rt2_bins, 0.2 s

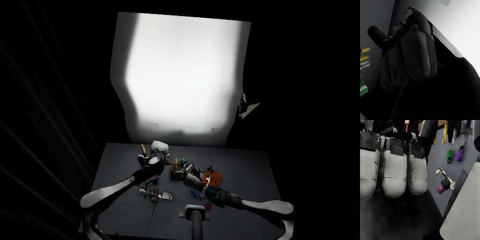R 495 -23 204, 81 21 -54, 2 -94 -34, 43, tips 30 109 75, 33 40 82, 25 75 10, 40 75 -2, 55 74 -17. L 519 155 203, 0 -41 -91, 100 5 -2, 43, tips 34 -107 71, 34 -38 74, 16 -73 11, 30 -72 -4, 44 -72 -18. Camera -44 45 1166, 68 1 -73, 5 -100 3

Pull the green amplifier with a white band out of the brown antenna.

0 134 138 134 114 112 131 148 128 128 128 128 128 128 128 128 128 128 128 128 128 128 128 127 121 128 127 127 125 148 128 128 128 128 128 128 128 128 128 128 128 128 128 128 128
